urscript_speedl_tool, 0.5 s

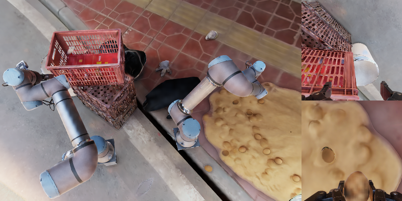R 760 1451 820, 8 100 4, -9 -4 100, 45. L -620 1009 623, -10 86 51, -99 -1 -17, 88. Camera 1650, 0 90 43, 100 0 0

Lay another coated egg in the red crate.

speedl(in_tool([0.117, 0.258, -0.126, -0.10, -0.09, -0.65]), a=5) # right
rq_move(239) # right
speedl(in_tool([0.000, 0.000, 0.000, 0.00, 0.00, 0.00]), a=5) # left
rq_move(0) # left
